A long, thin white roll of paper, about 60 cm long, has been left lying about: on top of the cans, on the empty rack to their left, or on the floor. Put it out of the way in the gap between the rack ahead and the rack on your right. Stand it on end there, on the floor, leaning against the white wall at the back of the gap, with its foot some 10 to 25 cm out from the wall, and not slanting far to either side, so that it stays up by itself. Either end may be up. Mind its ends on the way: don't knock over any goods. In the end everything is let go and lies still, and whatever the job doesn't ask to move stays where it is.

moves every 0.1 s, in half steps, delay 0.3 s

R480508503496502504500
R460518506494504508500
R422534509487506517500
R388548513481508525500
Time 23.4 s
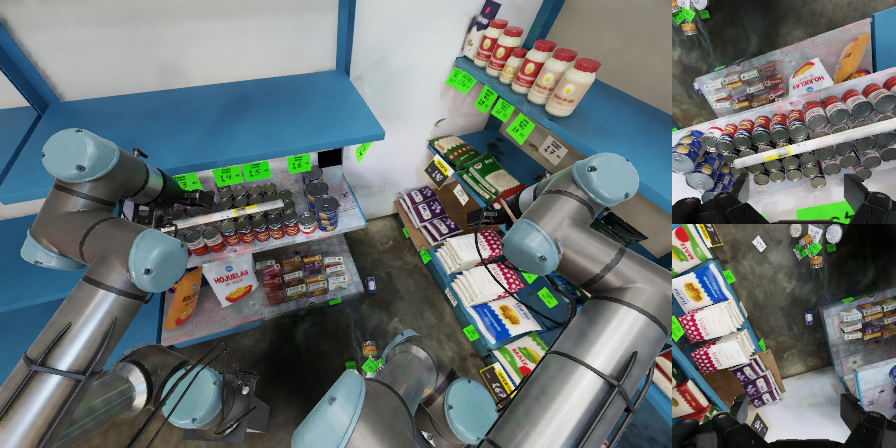C551 R595635360500590544400498505087 L412630370502587549400501503088

R355562516475512533495
R329574518472514537495
R311580518468516539493
R301584519466516542490
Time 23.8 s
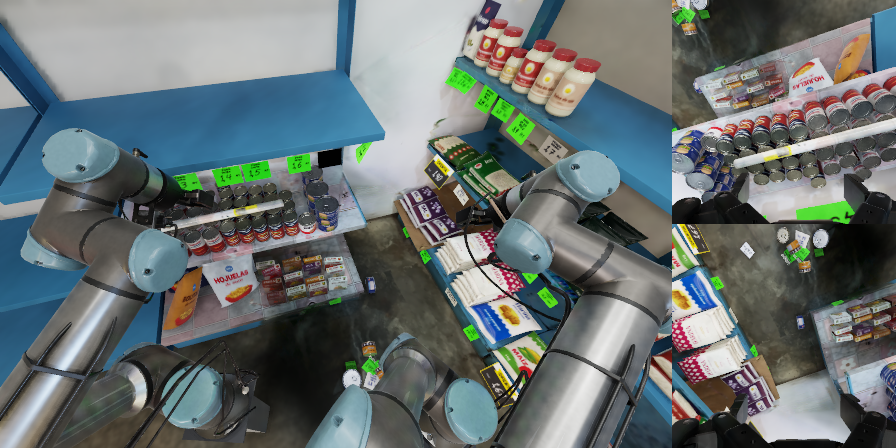C551 R587638361496592540401492508087 L412630370502587549400501503088

R295584519466516542500
R291584521464516542500
R289584521464516542500
R289584519464518542500
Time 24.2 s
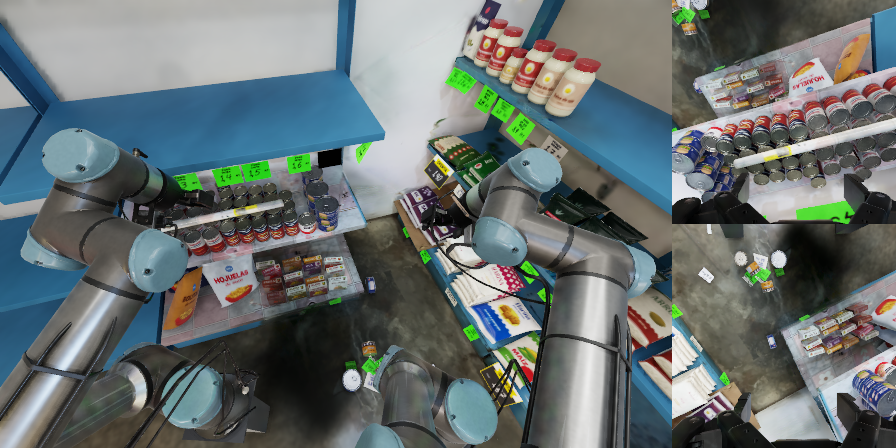C551 R568646364484594531403479514082 L412630370502587549400501503088

R289582519464518540500
R287582519464518540500
R287582519462518540500
R287580519462518540500
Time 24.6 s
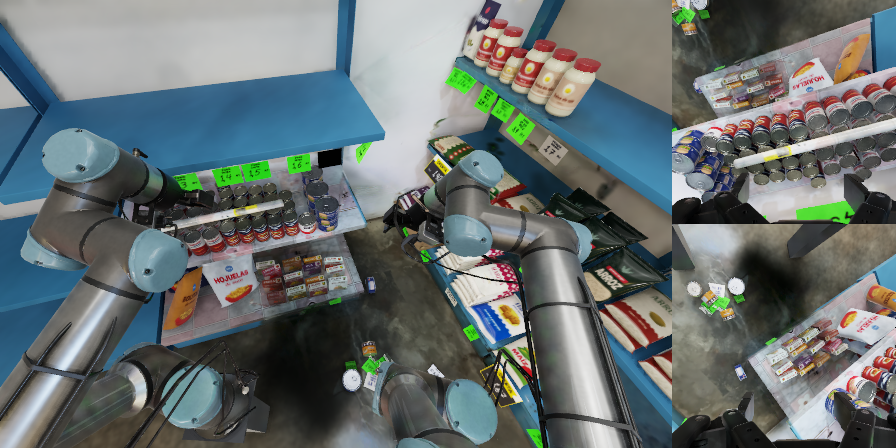C551 R540657367467593517411464526077 L412630370502587549400501503088

R287580519462518540495
R287578519462518540495
R287578519462518540493
R287576521462516540490
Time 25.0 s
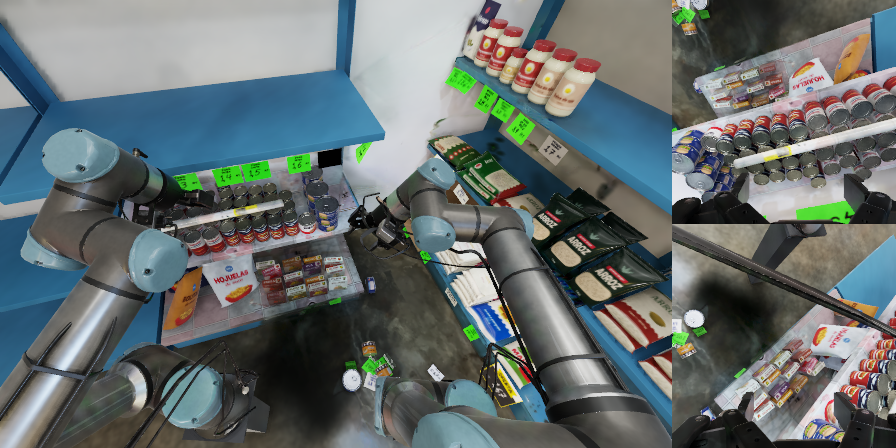C551 R518666369455589507419456538077 L412630370502587549400501503088

R285574522460516540500
R285572524460516538500
R289564525460516538500
R293562527462514536500
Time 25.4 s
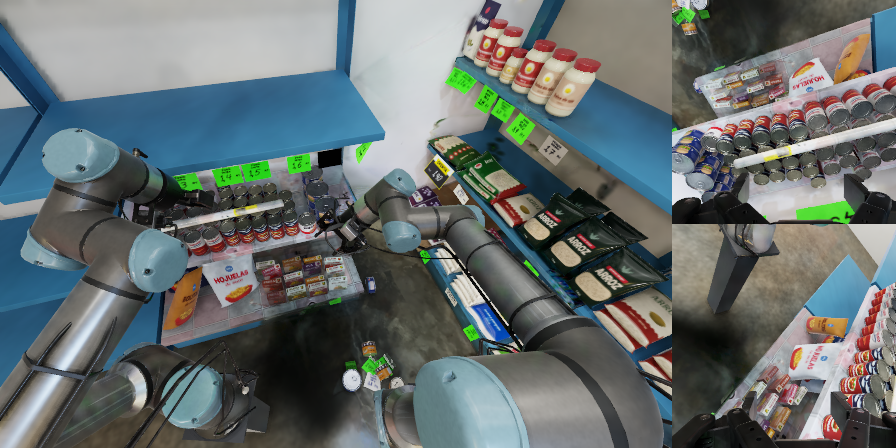C551 R489677372439579497432450553071 L412630370502587549400501503088

R301554529461514534500
R307548533463512532500
R313540536463512530500
R320532540465510528500
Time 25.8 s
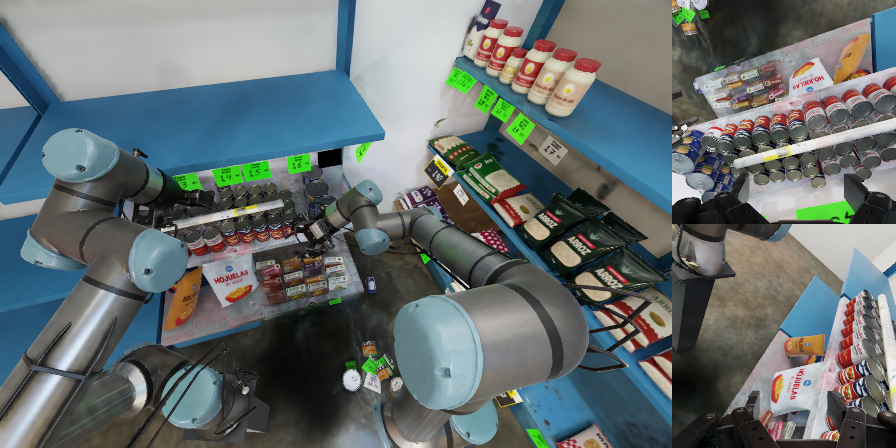C551 R464685376427567489444450566067 L412630370502587549400501503088

R324522548465510524500
R328512554467508521500
R333500561467508517500
R337490565469506513500
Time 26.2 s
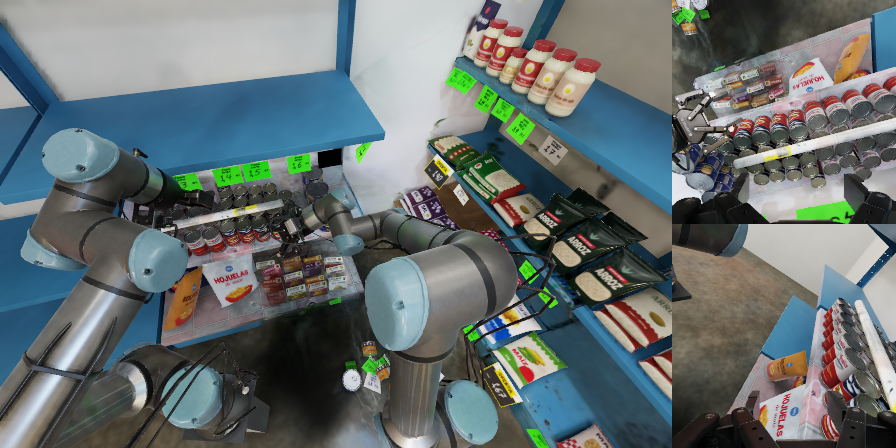C551 R441690381418556484454454576067 L412630370502587549400501503088

R343478571470506509500
R347470575472508505500
R351462577476510501500
R355456578480512499500
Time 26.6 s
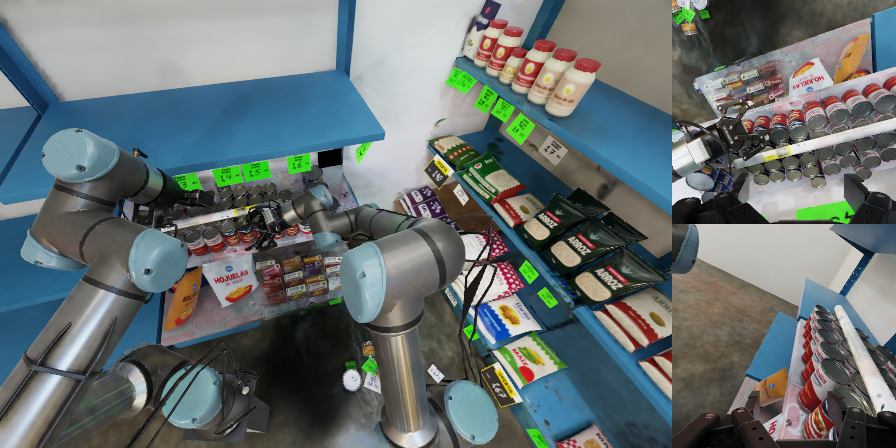C551 R421690388414547480460462583067 L412630370502587549400501503088

R363458572484514497500
R373460566488518495500
R394468553492516494500
R414472542494516496500
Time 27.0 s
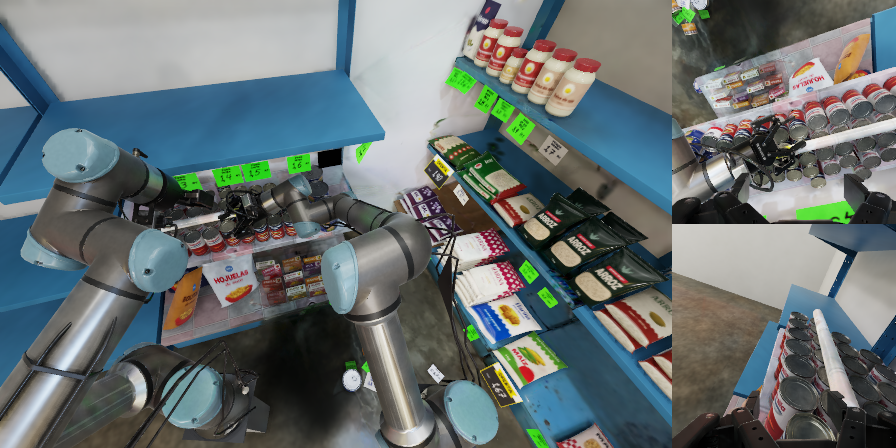C551 R405686396413544479463469588067 L412630370502587549400501503088

R441482527496510498500
R463488516498506498500
R478494509
R490498504
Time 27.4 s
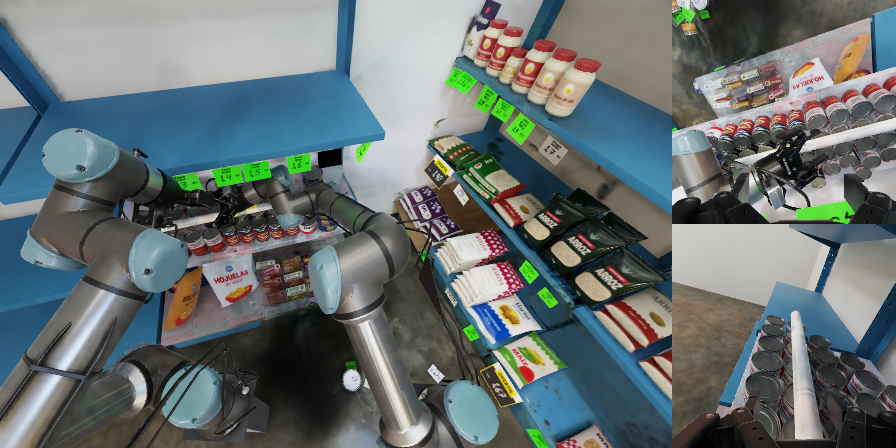C551 R391682404412545482469474591067 L412630370502587549400501503088

R494500502
hold
hold
hold
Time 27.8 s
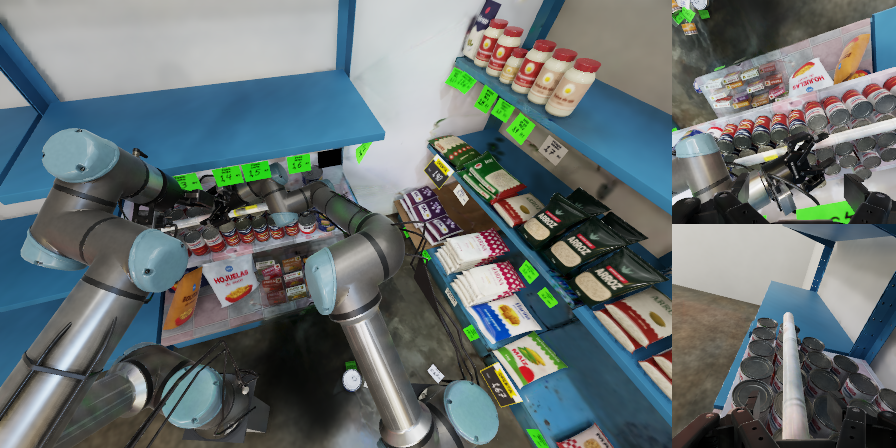C551 R386680406412545484471475592067 L412630370502587549400501503088

hold
hold
hold
R494508502500502494500
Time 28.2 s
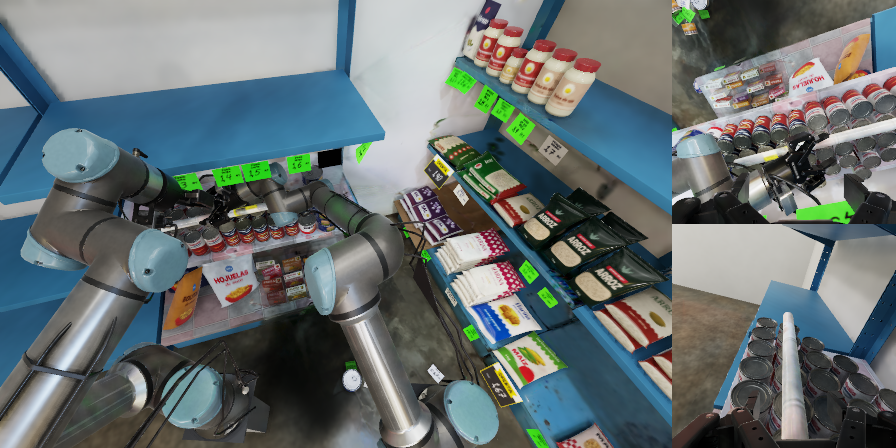C551 R386681406412545484471476592067 L412630370502587549400501503088

R486516505499504488500
R478528507499508476494
R470538509498510466494
R472544509498508464488
R474546507498508464488
R482542505499506470488
R486534503501504476489
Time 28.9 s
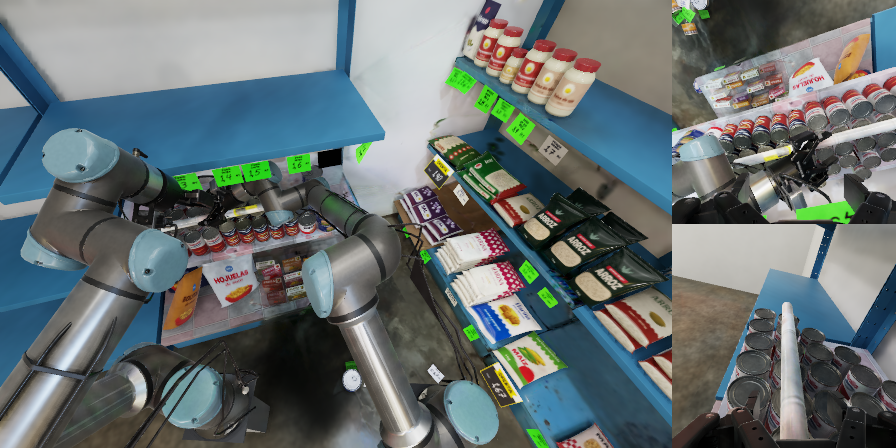C551 R383684407416552486471478593065 L412630370502587549400501503088

R492524502501502484484
R496516502500502492484
R498510500500500496469
R500506500500500498470
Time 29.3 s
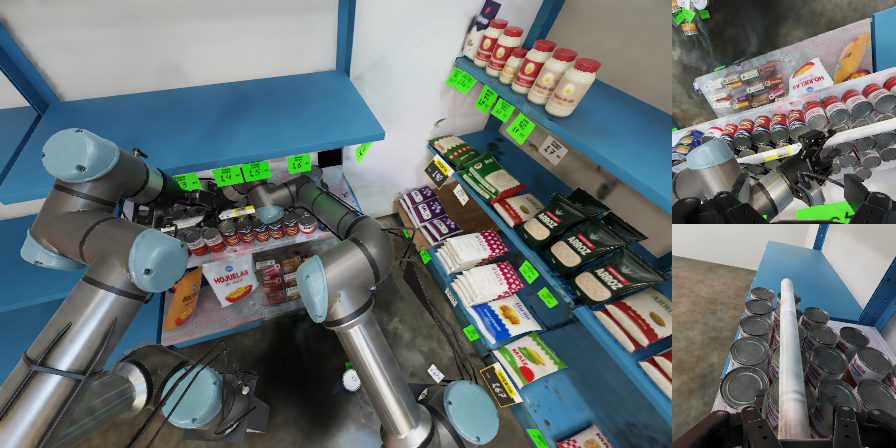C551 R381689408423563488471483594053 L412630370502587549400501503088

R500504500500500500469
R500502500500500500470
R500492500500500500472
R500482500500500500472
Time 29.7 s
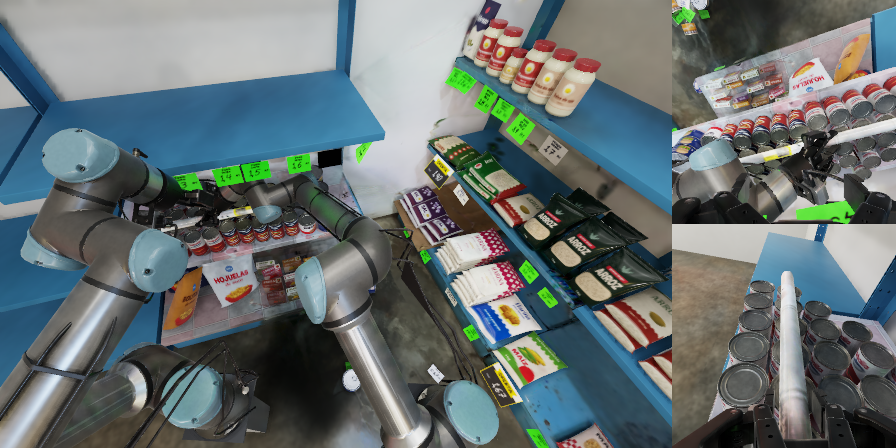C551 R381690408425565488471483594034 L412630370502587549400501503088

R494474502504498502472
R488466505508498504490
R484466505512496505490
R480468505512496505490
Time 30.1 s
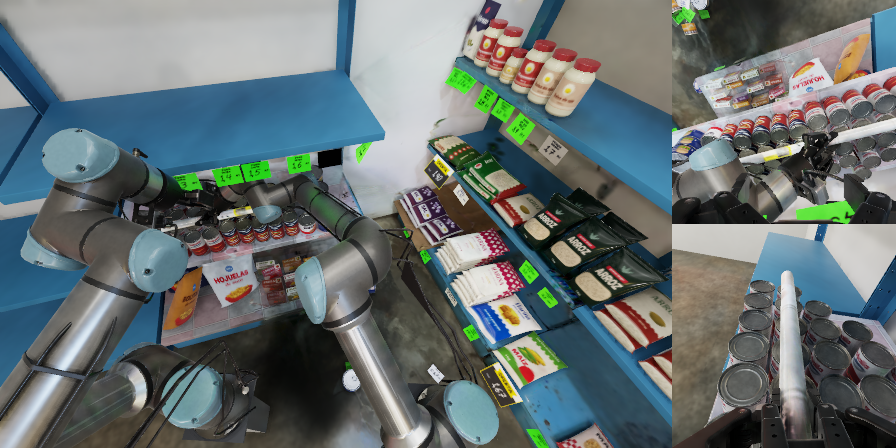C551 R381690408425565488471484594028 L412630370502587549400501503088

R484476505510496504490
R488484503508498504490
R494492502
R496496500
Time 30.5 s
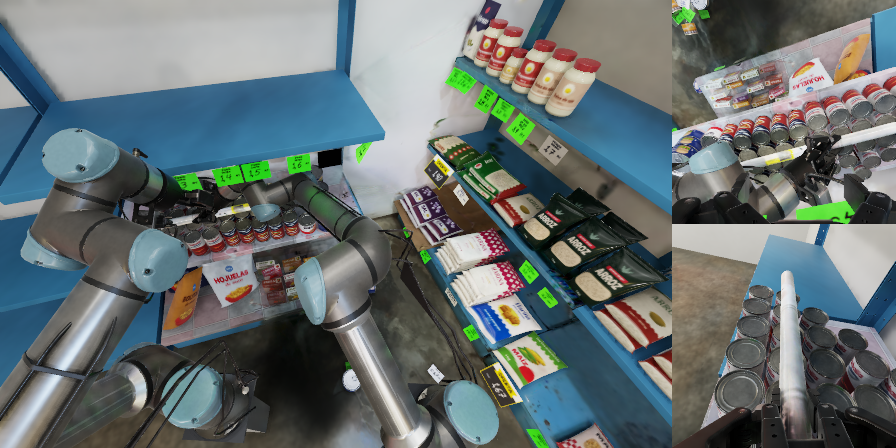C551 R379687408424564490470480593028 L412630370502587549400501503088

hold
hold
hold
hold
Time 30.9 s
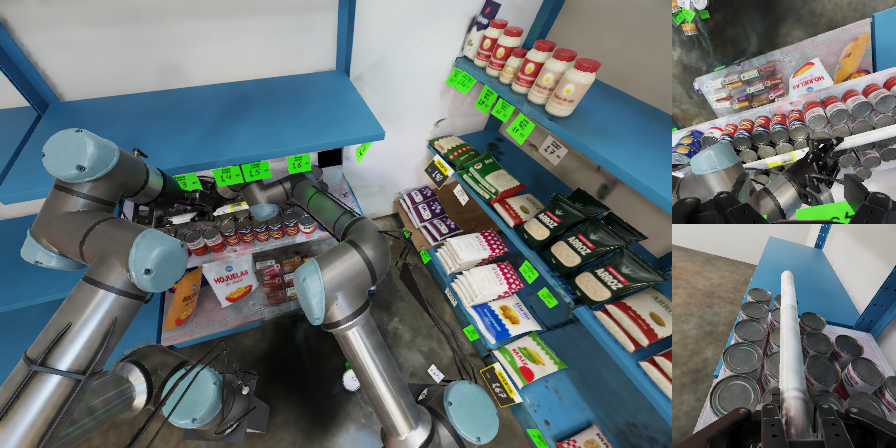C551 R378685408424564491470477593028 L412630370502587549400501503088

hold
hold
hold
R494496504504498502490
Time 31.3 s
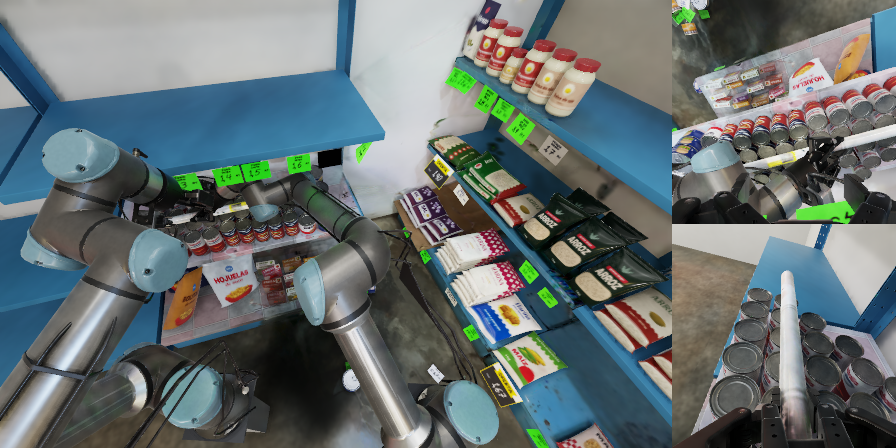C551 R378686408423564491470477592028 L412630370502587549400501503088

R486496507508496504490
R472494511518494507490
R461496516526492509490
R451498518535490512490
R443498519539488516490
R441498515543488518490
R441500513543488520490
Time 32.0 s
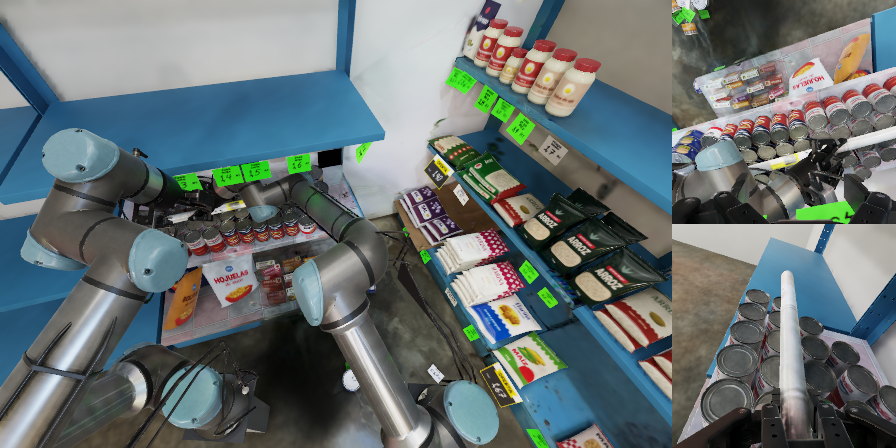C551 R375685409422562494469470590028 L412630370502587549400501503088

R444500504543490520490
R450502498543492518490
R457502488541496518490
R465502480539498518490
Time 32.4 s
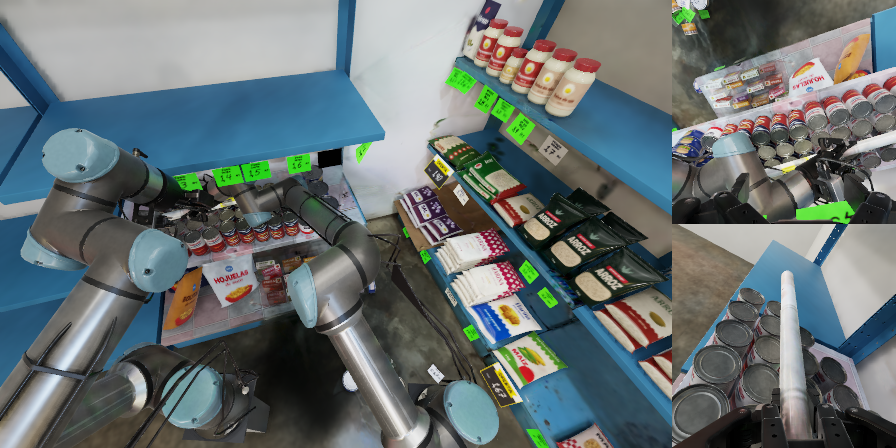C551 R368684411418557500467453582028 L412630370502587549400501503088

R477504469535502516490
R486504463533502515490
R500500452531504513490
R510488446531506511490
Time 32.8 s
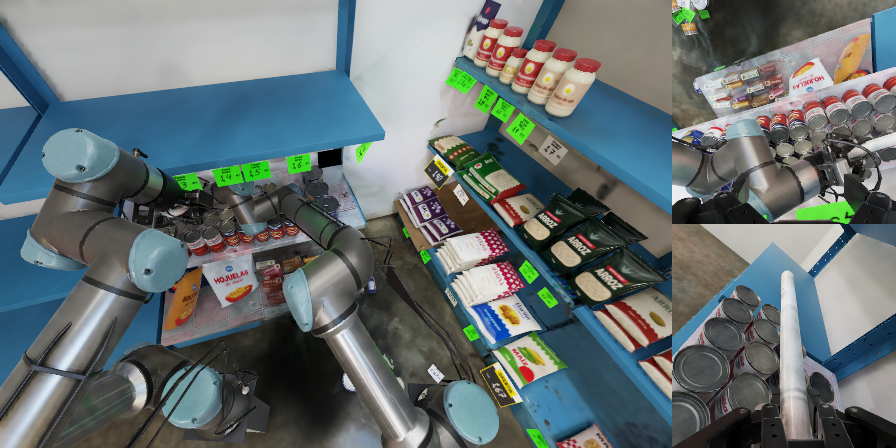C551 R363684410414550507470437572028 L412630370502587549400501503088

R525480437528508509490
R537476432528508507490
R553476430526506505490
R565476429524506503490
